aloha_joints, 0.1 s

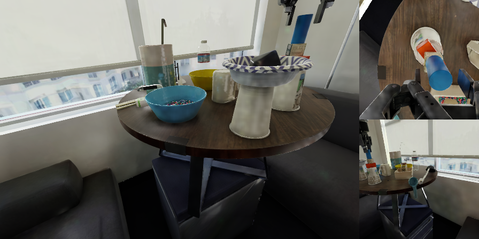R joints 8 -35 -5 -129 -4 96 57, 372 7 223, 1 0 -100, 78 62 1, 55. Camera 193 490 196, 75 -47 -47, -56 -82 -7
[0.148, -0.610, -0.080, -2.258, -0.074, 1.675, 0.999, 0.63]

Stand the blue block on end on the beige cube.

[0.150, -0.592, -0.075, -2.149, -0.072, 1.563, 0.997, 0.66]
